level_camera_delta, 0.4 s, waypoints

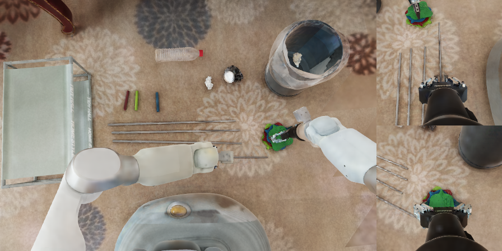R 422 1045 115, -12 99 8, 90 8 43, 100. L 135 1045 7, 26 97 0, 0 0 -100, 21. Camera 1063, 1 99 14, 100 -1 0

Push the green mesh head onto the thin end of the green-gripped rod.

R500505500500500500501 L500500500500500500499
